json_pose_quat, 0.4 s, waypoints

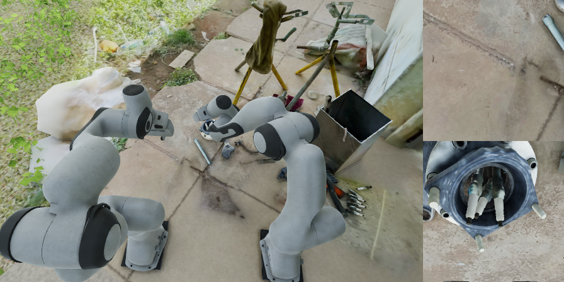R 623 80 159, 45 28 -85, -53 85 0, 25. L 333 299 324, 1 -1 -100, 2 -100 1, 78. Camera -196 8 1134, 55 3 -83, 8 -100 1
{"right": {"position": [0.623, 0.080, 0.159], "rotation": [0.263, -0.264, 0.925, 0.075], "gripper": 0.025}, "left": {"position": [0.333, 0.299, 0.324], "rotation": [0.005, 1.000, 0.008, 0.004], "gripper": 0.078}}

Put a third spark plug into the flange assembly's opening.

{"right": {"position": [0.628, 0.084, 0.197], "rotation": [0.260, -0.264, 0.926, 0.075], "gripper": 0.026}}
